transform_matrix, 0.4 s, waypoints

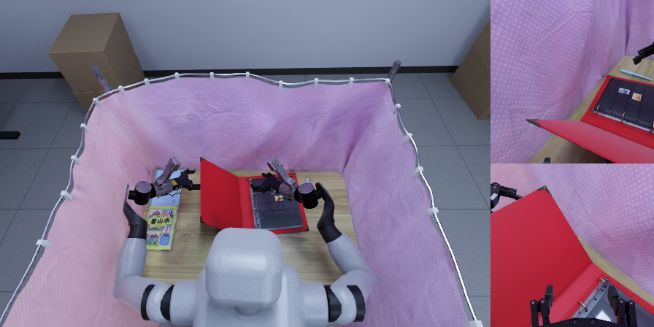R 512 -36 199, 55 69 -47, 75 -65 -7, 71. L 537 237 185, 56 -69 -46, -80 -60 -7, 71. Camera -123 -12 1240, 57 3 -82, 1 -100 -3
right matrix: 0.356 0.752 0.554 0.512 0.314 -0.655 0.687 -0.036 0.880 -0.071 -0.469 0.199; gripper: 0.071
left matrix: 0.227 -0.800 0.555 0.537 -0.411 -0.596 -0.690 0.237 0.883 -0.072 -0.464 0.185; gripper: 0.071

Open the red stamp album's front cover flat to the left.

right matrix: 0.544 0.559 0.625 0.516 0.249 -0.820 0.516 -0.104 0.801 -0.125 -0.585 0.156
left matrix: 0.291 -0.761 0.580 0.502 -0.502 -0.638 -0.584 0.301 0.814 -0.121 -0.568 0.093
